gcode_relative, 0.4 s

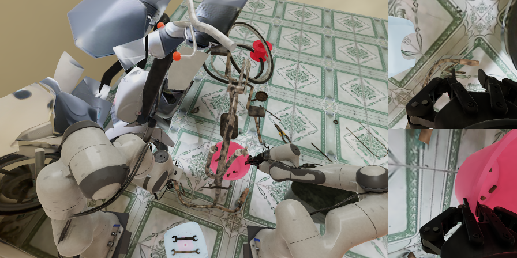R 468 -348 166, 9 51 -85, 6 85 52, 15. L 266 132 259, 0 0 -100, 88 48 0, 48. Camera -92 -25 1395, 54 3 -84, 9 -100 2

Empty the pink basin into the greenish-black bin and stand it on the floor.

T1 G91 G1 X-0.1 Y-0.3 Z-0.1 A0.0 B0.0 C0.1 S0.2
T2 G91 G1 X0.0 Y0.0 Z0.0 A0.0 B0.0 C0.0 S48.0
